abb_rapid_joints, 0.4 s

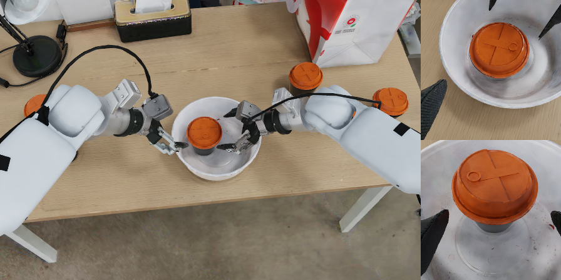R joints 30 51 -76 71 70 -16 -37, 644 -37 99, 27 72 -64, 94 -34 1, 86. L joints -54 -55 99 -74 -84 21 43, 632 68 165, 22 -61 -76, -94 -35 0, 97. Camera 175 54 1004, 44 -6 -89, -13 -99 0
T_ROB_R: MoveAbsJ [29.9,50.6,-76.1,71.0,70.4,-15.9,-36.9], vmax, fine, tool0;
T_ROB_R: g_MoveTo 86.5;
T_ROB_L: MoveAbsJ [-53.9,-55.3,99.5,-73.7,-84.3,21.3,42.6], vmax, fine, tool0;
T_ROB_L: g_MoveTo 97.2;

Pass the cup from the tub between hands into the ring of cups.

T_ROB_R: MoveAbsJ [23.4,55.9,-73.8,65.7,68.1,-14.3,-35.2], vmax, fine, tool0;
T_ROB_R: g_MoveTo 85.3;
T_ROB_L: MoveAbsJ [-54.8,-55.9,101.2,-73.7,-85.5,20.4,42.5], vmax, fine, tool0;
T_ROB_L: g_MoveTo 97.6;
